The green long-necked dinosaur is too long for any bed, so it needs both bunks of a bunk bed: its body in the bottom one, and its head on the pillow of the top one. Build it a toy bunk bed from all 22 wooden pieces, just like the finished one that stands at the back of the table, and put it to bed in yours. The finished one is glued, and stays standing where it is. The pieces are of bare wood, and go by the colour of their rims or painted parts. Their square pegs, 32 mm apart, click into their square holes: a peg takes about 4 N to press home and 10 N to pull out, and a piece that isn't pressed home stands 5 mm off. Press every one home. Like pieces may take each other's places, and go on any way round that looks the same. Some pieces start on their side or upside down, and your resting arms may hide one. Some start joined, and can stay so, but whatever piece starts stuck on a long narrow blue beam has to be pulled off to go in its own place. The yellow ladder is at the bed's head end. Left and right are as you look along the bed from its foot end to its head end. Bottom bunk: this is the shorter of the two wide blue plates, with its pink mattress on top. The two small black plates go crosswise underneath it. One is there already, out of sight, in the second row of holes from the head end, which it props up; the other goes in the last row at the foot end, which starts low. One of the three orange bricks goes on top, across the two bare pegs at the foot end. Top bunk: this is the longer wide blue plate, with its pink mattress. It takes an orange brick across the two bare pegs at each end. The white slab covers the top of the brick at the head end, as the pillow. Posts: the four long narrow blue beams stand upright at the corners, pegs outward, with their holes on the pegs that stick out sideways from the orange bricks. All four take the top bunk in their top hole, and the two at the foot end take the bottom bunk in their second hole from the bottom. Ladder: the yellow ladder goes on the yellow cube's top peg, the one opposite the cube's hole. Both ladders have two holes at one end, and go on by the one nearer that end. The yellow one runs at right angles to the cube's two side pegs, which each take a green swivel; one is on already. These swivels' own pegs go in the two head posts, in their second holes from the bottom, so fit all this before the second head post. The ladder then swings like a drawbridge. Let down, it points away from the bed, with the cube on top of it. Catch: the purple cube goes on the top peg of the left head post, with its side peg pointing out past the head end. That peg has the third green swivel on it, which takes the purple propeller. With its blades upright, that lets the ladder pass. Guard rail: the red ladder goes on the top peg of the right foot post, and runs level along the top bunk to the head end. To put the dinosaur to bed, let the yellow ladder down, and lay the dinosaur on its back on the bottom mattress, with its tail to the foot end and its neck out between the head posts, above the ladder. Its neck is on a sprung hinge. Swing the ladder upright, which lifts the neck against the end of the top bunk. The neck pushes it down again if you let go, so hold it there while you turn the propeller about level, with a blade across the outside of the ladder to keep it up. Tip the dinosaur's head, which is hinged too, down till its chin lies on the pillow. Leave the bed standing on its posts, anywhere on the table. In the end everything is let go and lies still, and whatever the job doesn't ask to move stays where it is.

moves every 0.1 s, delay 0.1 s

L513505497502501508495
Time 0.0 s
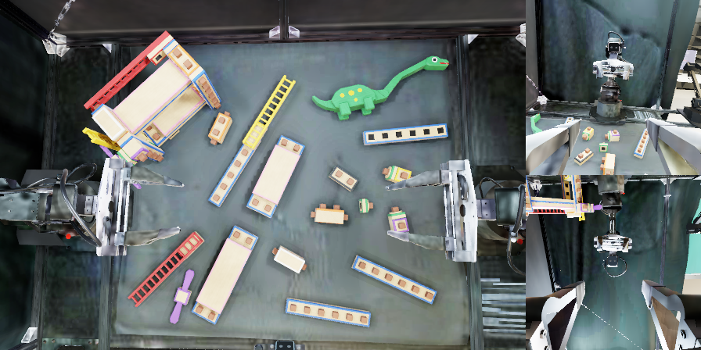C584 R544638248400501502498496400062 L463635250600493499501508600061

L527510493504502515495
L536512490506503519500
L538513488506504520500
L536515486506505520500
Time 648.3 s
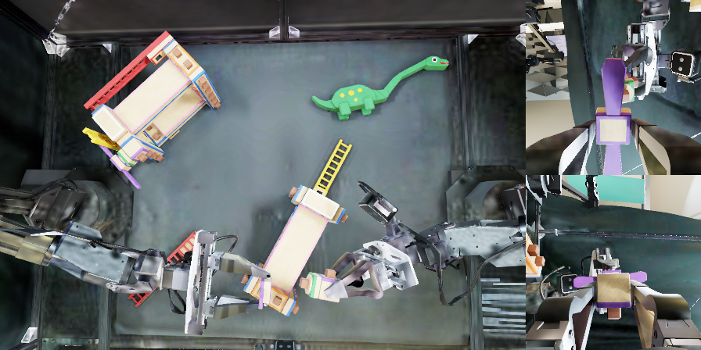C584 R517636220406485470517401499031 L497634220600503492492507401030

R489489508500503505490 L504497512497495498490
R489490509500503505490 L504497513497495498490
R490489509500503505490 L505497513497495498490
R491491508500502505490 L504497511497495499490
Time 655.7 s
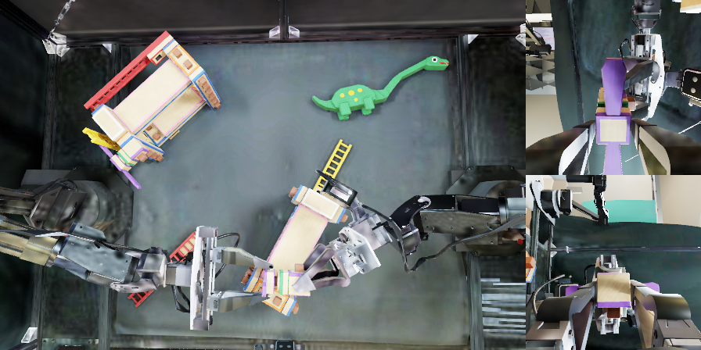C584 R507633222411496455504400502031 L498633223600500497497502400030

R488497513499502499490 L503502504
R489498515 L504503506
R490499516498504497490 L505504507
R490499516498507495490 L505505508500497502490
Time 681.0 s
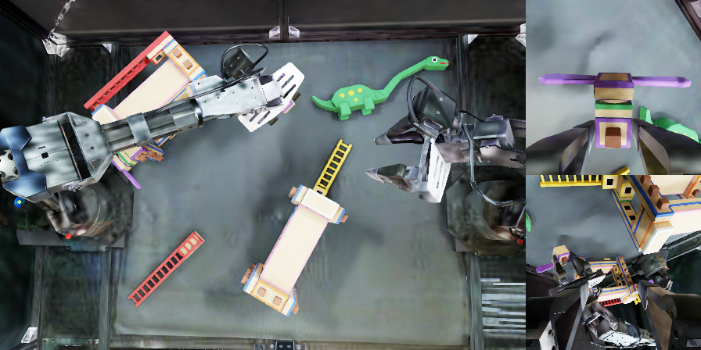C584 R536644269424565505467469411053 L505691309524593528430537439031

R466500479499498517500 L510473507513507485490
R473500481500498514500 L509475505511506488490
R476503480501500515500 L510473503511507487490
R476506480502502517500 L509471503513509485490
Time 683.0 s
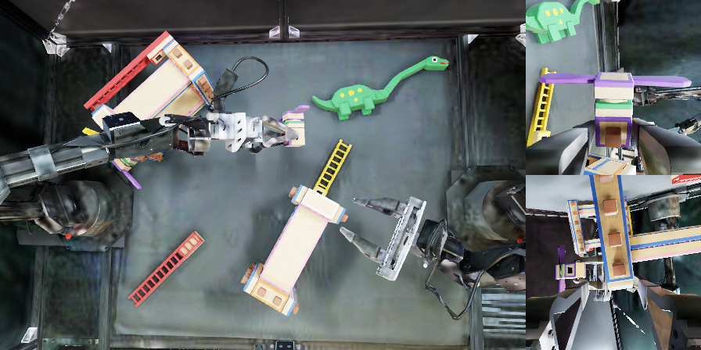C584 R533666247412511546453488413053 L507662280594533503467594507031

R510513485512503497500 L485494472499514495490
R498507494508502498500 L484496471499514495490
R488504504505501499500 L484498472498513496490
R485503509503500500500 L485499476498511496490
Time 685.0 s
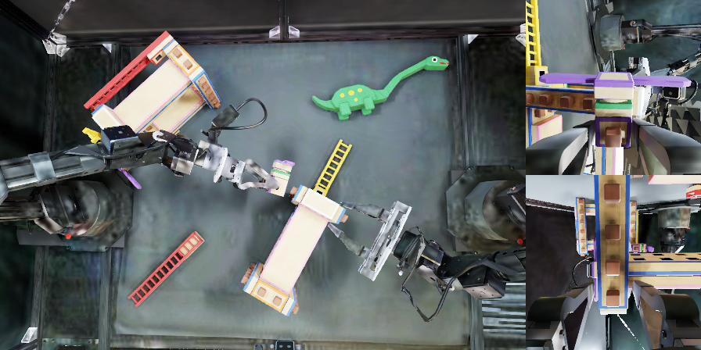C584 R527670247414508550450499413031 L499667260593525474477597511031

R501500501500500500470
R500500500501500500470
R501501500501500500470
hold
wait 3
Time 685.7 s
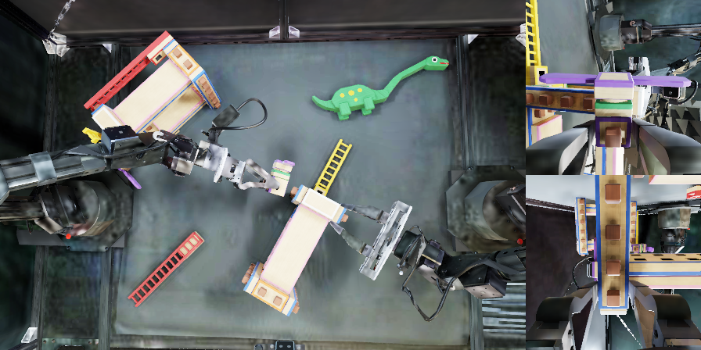C584 R528670247413508549451499413031 L499667260593525474478597511031

R500502500
R500505500
R500505500
R500504500
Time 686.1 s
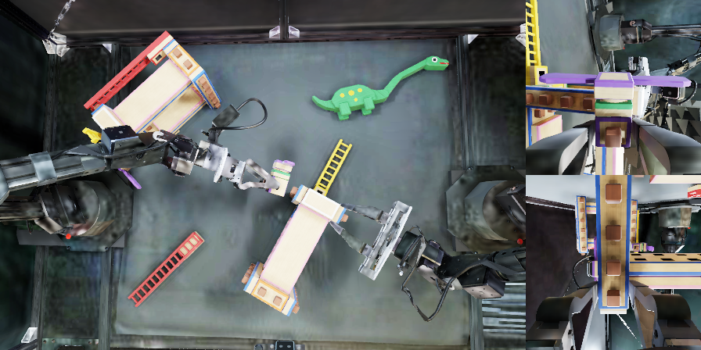C584 R528670247413506550450500413031 L499667260593525474478597511031

R500504500
R500504500
R500503499
R500503499
R500503500
R500503499
R500503499
R500502499 L505501499499499501490
L509502497498499501490
R500502500 L508501497
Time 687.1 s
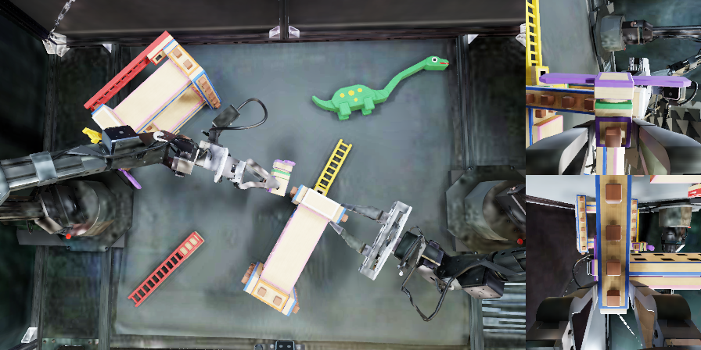C584 R528670247413506550450500413031 L500668260593526474476597510031

R500503500 L507497498
R500503499 L506496500
R500502499 L506496499
L506496499
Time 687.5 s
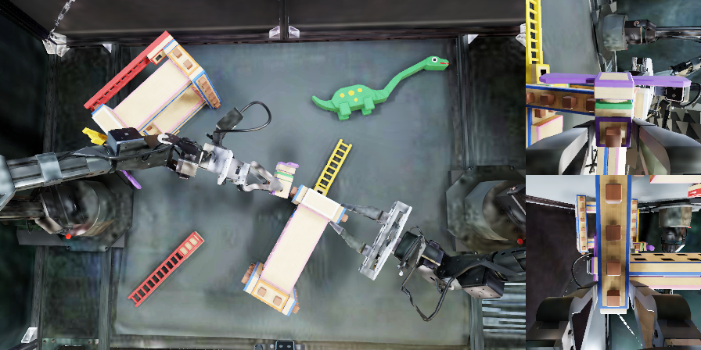C584 R528670247413506550450500413031 L501669259593526474476597509031

R500502499 L506497500
R500502499 L505499502
R500503500 L505499504
R500502500 L506500506
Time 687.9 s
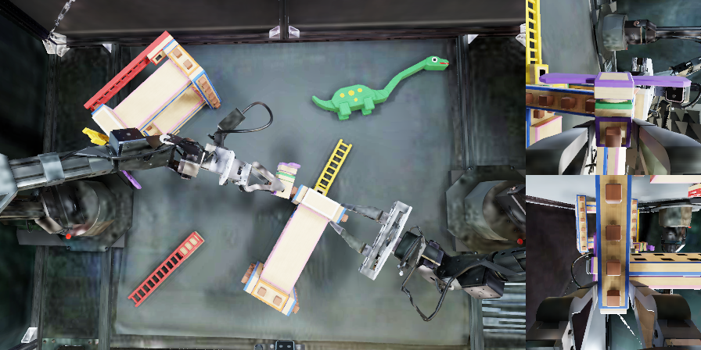C584 R528670247413506550450500413031 L502669259593525474476597509031

R499502499 L506501505
R499502499 L506502505
R500502499 L506501503
R500502499 L505499501
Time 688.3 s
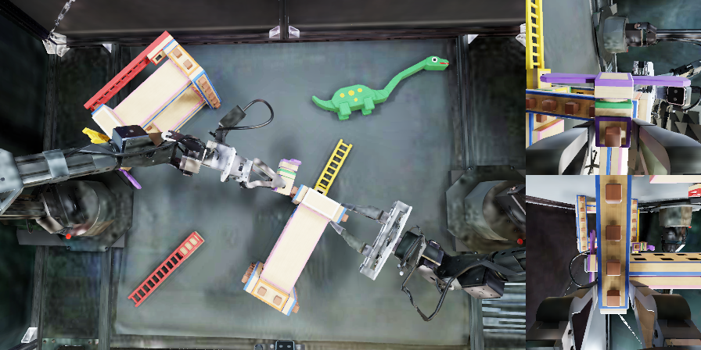C584 R528670247413506550450499413031 L502670261593525474476597509031

R500503500 L505498500
R500503500 L504498499
R499502500 L504498499
R499502500 L504497499
R500503500 L504497499
R500503499 L504497499
R500503499 L500496500
R499502499 L497495501
R500502500 L495494502
R500502499 L495492500
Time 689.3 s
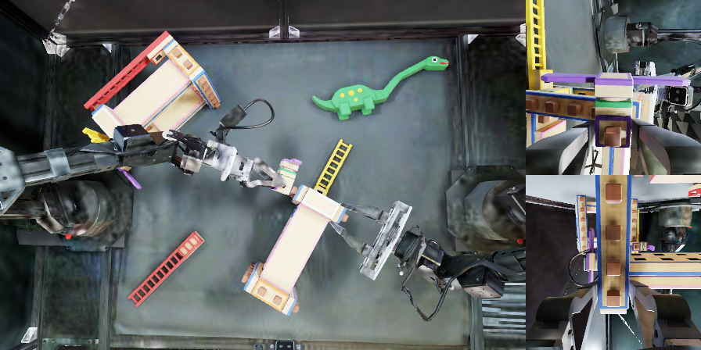C584 R528670247413506550450499413031 L502671261593526474476597510031

R500502499 L497489499
R500503499 L498489498
R500503499 L499489497
R500502499 L499492497
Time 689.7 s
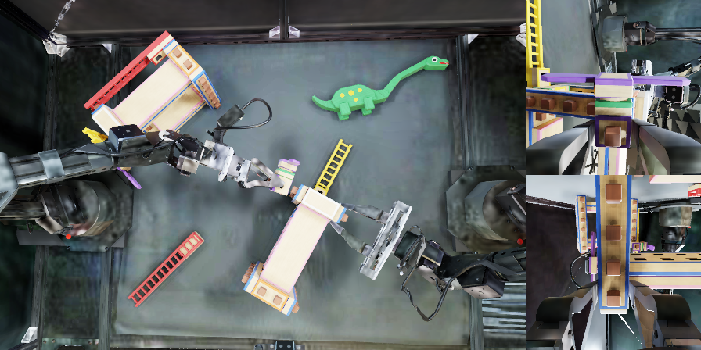C584 R528670247413506550450499413031 L501668261593525474476597509031

R500502499 L499494497
R500502499 L499496498
R500503499 L499496499
R500503499 L499496499
R500502499 L499496499
R500502499 L500497499
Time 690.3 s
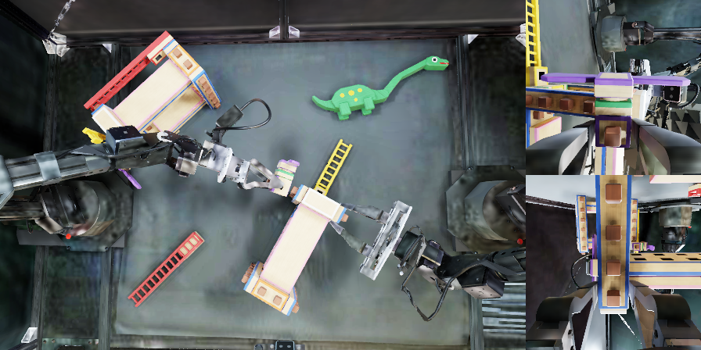C584 R528670247413506550450499413031 L501667260593525474476597510031

R500502499 L500498499
R500503499
R500503499
R500502499
R500502499
R500502499 L501499500500499500490
R500503499 L502499500500498500490
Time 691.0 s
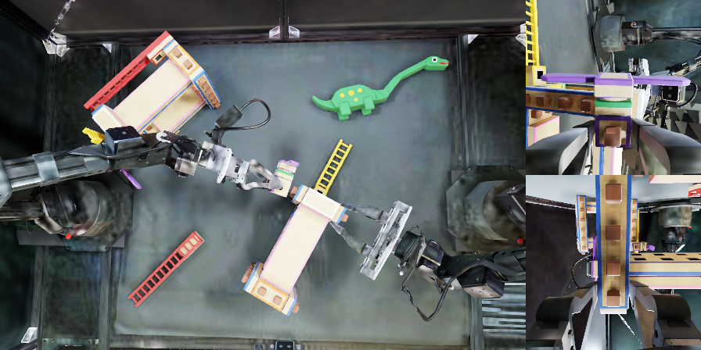C584 R528670247413506550450499413031 L501667260593525475477597509031

R500503499 L503500499500497500490
R500502499 L503500498500497500490
R500502499 L503501498501497500490
R500502499 L504501498501496500490
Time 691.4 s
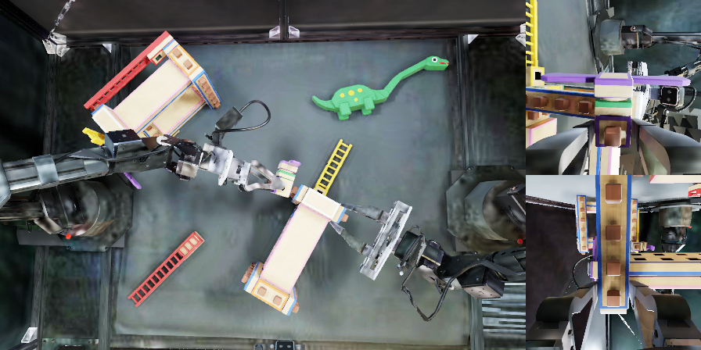C584 R528670247413506550450499413031 L502667259594525478476597508031

R500503499 L502500498
R500503499 L501501499
R500502499
R500502499
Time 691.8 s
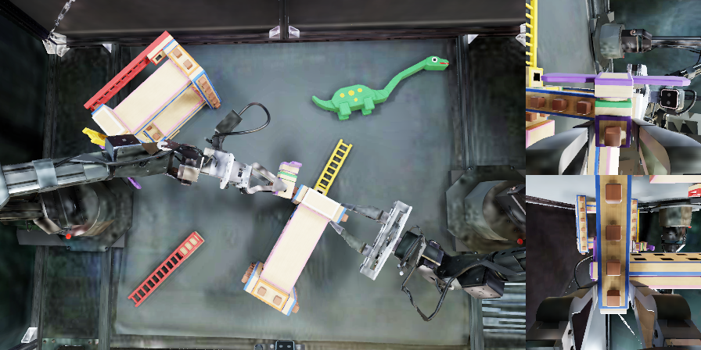C584 R528670247413506550450499413031 L503667259595525480476597507031

R500502499
R500503499
R500503499
R500502499
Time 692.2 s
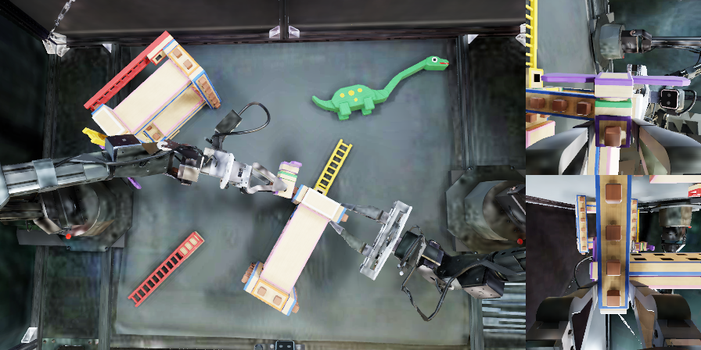C584 R528670247413506550450499413031 L503667259595525480476597508031

R500502499
R500502499
R500503499 L501500499
R500503499 L503500499
R500502499 L503502501
R500502499 L503503502
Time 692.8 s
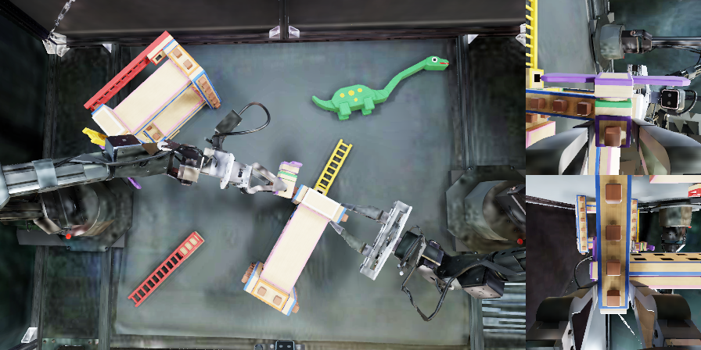C584 R528670247413506550450499413031 L503667259595525481476597508031

R500502499 L503504504
R500503499 L504505504
R500503499 L504505504
R500502499 L504506504
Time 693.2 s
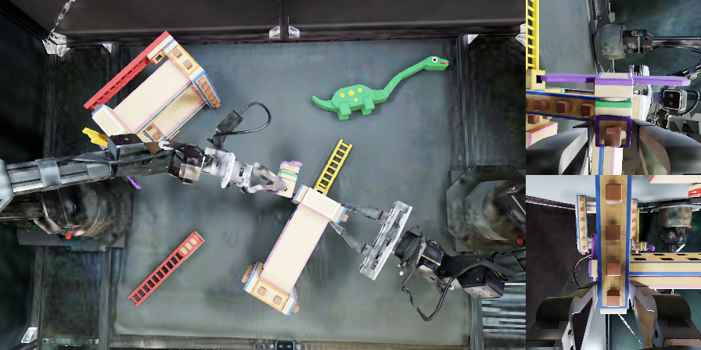C584 R528670247413506550450499413031 L503668259595525480476597508031

R500502499 L503504504
R500502499 L503504504
R500503500 L503504503
R500503500 L503504503
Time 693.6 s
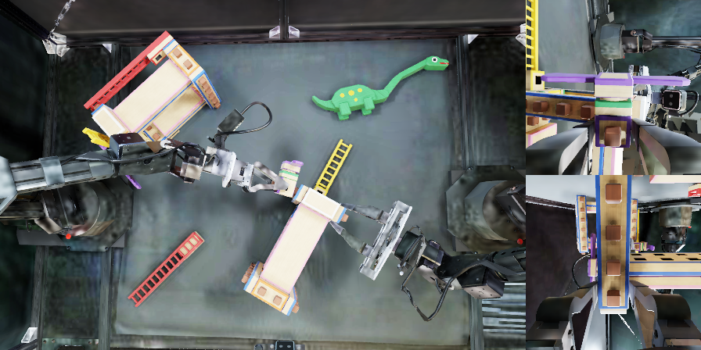C584 R528670247413506550450499413031 L503668260595524480477597508031

R500502499 L503504503
R499502499 L503503503
R500502499 L503503503
R500502499 L503503503
R500502499 L503504503498503499490
R500503500 L503504504496506496490
R500503500 L503505504495507494490
R500503499 L503505504494507494490
R499502499 L503505504496507494490
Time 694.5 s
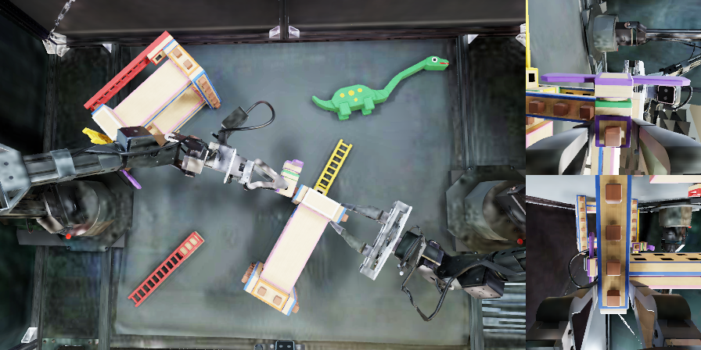C584 R528670247413506550450499413031 L504668260594517472483598505031

R499502499 L503505503497506495490
R500502499 L503504502498505496490
R500502499 L503505503498505496490
R500502499 L502504503499505495490
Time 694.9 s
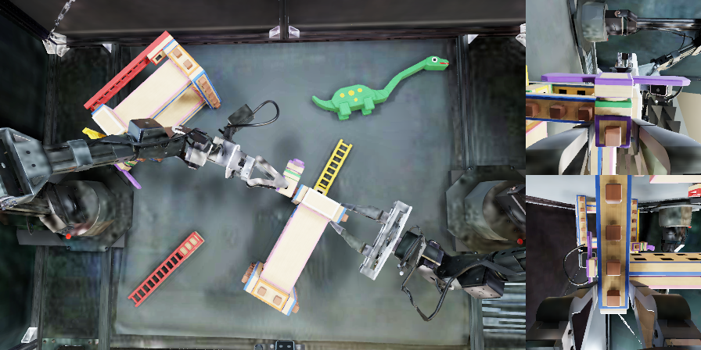C584 R528670247413506550450499413031 L504669260593509464492600503031

R500503499 L502504503499505495490
R500503500 L502504502498505496490
R500502499 L502503502496504497490
R500502499 L502503502497503499490
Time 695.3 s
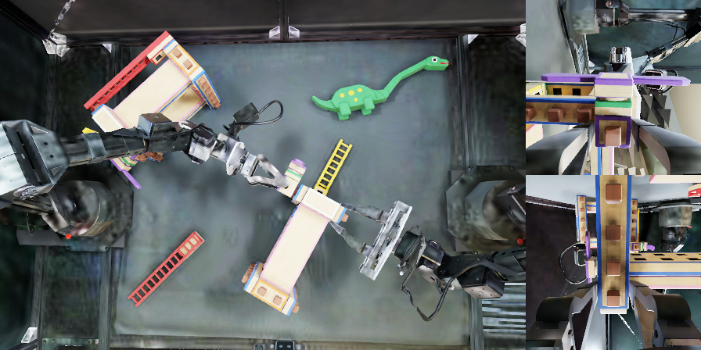C584 R528670247413506550450499413031 L504669260591502458498600500031

R500502499 L502503502
R500503500 L502503502
R500503499 L501503501
R500503499 L501503501
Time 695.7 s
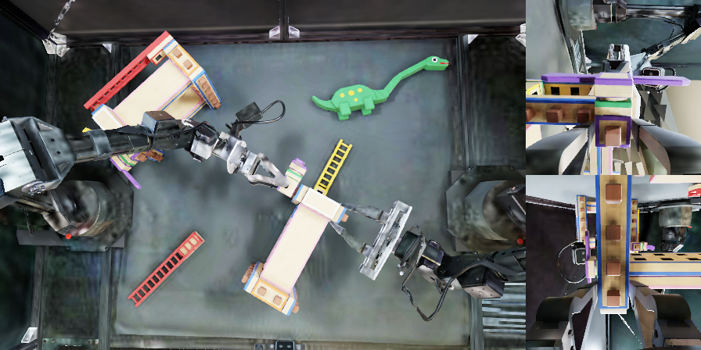C584 R528670247413506550450499413031 L504669260590501457499600500031

R500502499 L501503501
R500502499 L501503502
R500502499 L501502502
R500502504499501499490 L504500492500502500490
R499502509499502499490 L506499481500505500490
R499502508 L505499482500504500490
R499502509500503499490 L504499482
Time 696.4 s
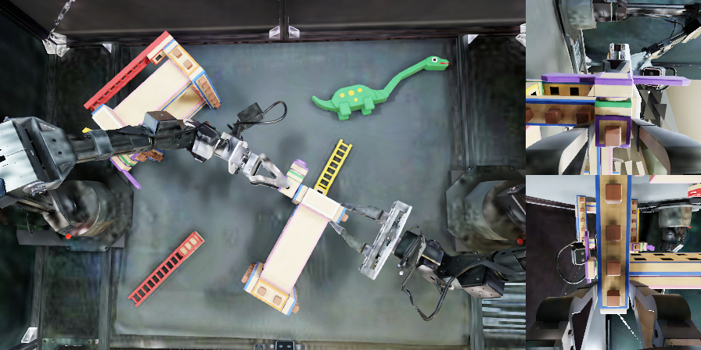C584 R528670247413507550450499413031 L505669260590501456499600500031

R499501511500504500490 L504499479500502500490
R500501511500504500490 L503499479501504501490
R499501511500503500490 L503499479502506503490
R499500510499503500490 L503499479501508501490
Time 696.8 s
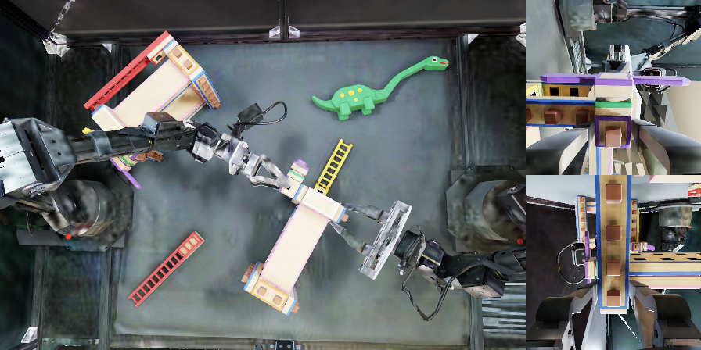C584 R528670248413506550450499413031 L505669260590502457497600500031

R499500510499503500490 L502499479500509498490
R499501511499504500490 L503499479498507496490
R499501511500504499490 L502500479498504496490
R499501511500503500490 L503499480500502498490
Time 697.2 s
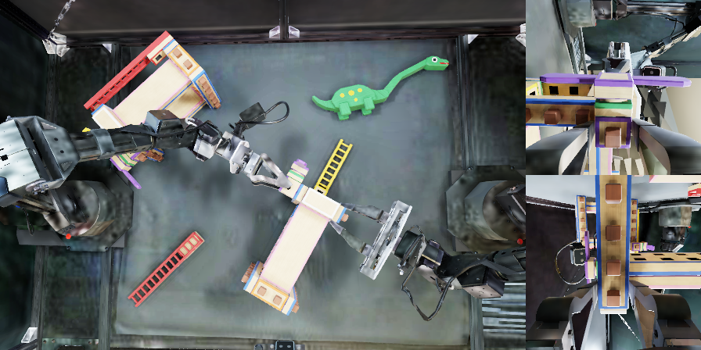C584 R528670248413506550450499413031 L505669260589500455500600499031

R499500511499503500490 L502500479501502501490
R499501510499503500490 L502499480501503502490
R499501511500504500490 L502500479501505501490
R500501508500503499490 L501500485500504501490
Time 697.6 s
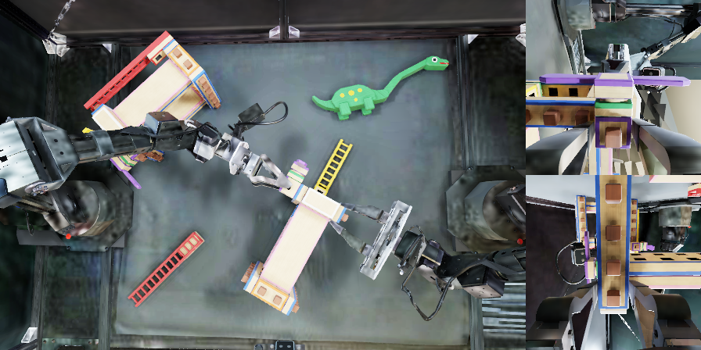C584 R528670248413506550450499413031 L506669260590501456499600500031

R500502505500502499490 L500500490500503501490
R500502504499501499490 L500500494500502501490
R500502504 L500500493
R500503503 L499500496
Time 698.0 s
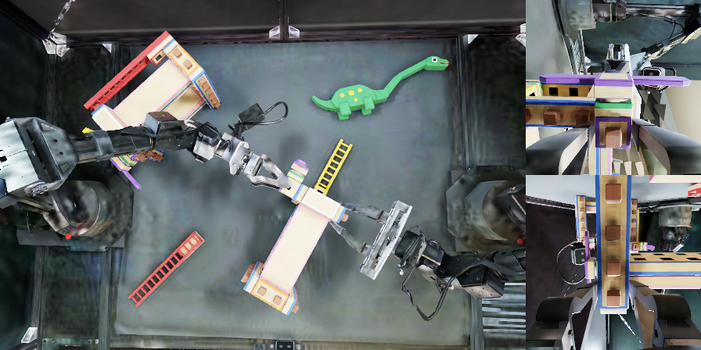C584 R528670248413506550450499413031 L506669260590501456499600499031

R500503501500500499490 L499500499500501501490
R500503500 L499501501500500501490
R500503498 L498501504500499501490
R500503496500499499490 L498501507
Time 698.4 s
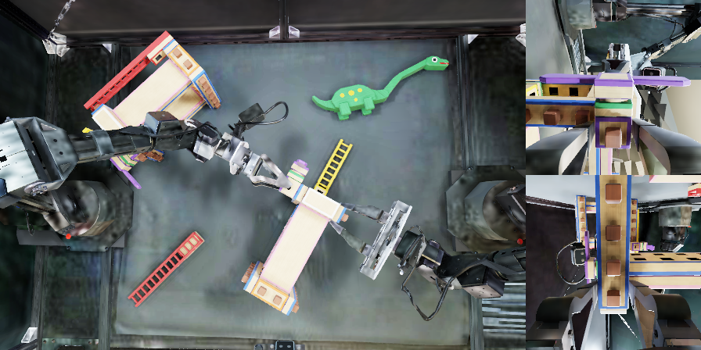C584 R528670248413506550450499413031 L506669260590501456498600499031

R501503498 L498501506
R501503498 L498501506
R500503498 L498501506
R500502497 L498501506
R500503497 L498501506
R501503498 L498501506
R501503498 L498501506
R500503497 L498501505
R500501499 L499501503
R499499500500500500490 L500501501
R499499500500500500524 L500501500500499500524
R500500499500500500524 L500501501500499500524
R500500500500500500520 L500501500500499500520
R500498500
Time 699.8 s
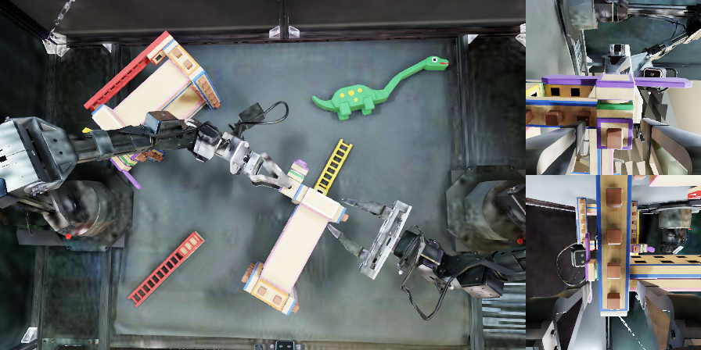C584 R528671248414507550450499413052 L506669260590502456498600500051

R500497499
R500497500
R500497500
R513497492 L494495502
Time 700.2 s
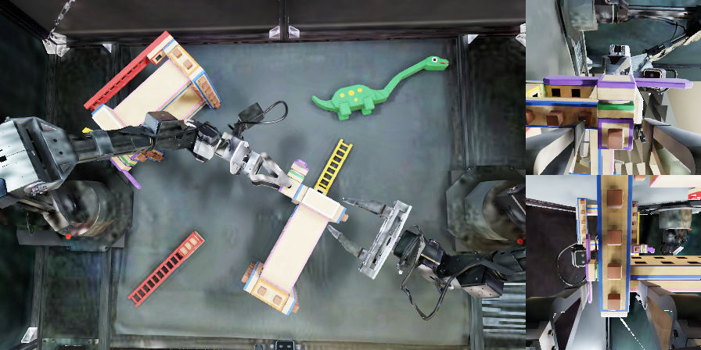C584 R528671248414508550450500413053 L506670260590502457498600500053

R526496485 L488491506
R523497484 L489490506
R526497483 L488491504500500502500
R531498483 L487494498499501504500
